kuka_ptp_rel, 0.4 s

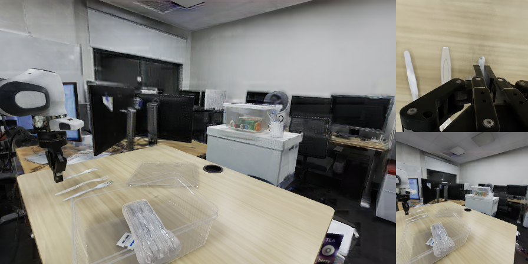R joints 12 -7 9 -162 3 157 21, 349 128 37, 1 0 -100, 4 100 0, 9. Camera 141 -597 353, 79 57 -22, 59 -80 5

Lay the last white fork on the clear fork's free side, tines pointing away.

PTP_REL {A1 -0.08, A2 1.23, A3 -0.09, A4 -0.02, A5 -0.40, A6 1.24, A7 0.18}
GRIP(0.0)
